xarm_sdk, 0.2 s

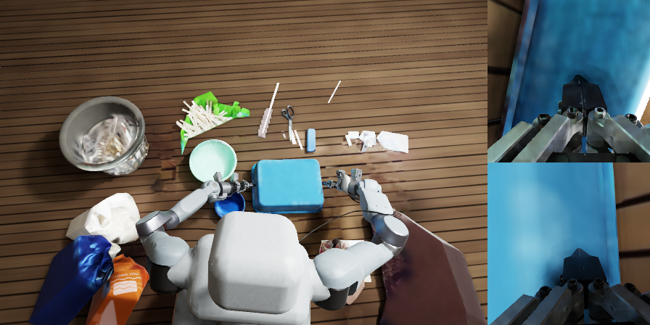R 487 -389 82, 30 50 -81, 9 -86 -50, 0. L 443 -17 77, 32 -75 -58, 32 -50 81, 0. Camera 16 24 1502, 36 2 -93, 8 -100 1
right.set_servo_cartesian([487.0, -388.9, 82.1, -148.4, -17.5, -4.8])
right.set_gripper_position(0)
left.set_servo_cartesian([443.1, -16.6, 77.3, 125.9, 4.4, 26.5])
left.set_gripper_position(0)

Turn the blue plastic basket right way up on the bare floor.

right.set_servo_cartesian([478.3, -370.4, 82.9, -145.6, -16.4, -5.2])
left.set_servo_cartesian([438.7, -15.8, 80.0, 125.0, 4.9, 24.9])
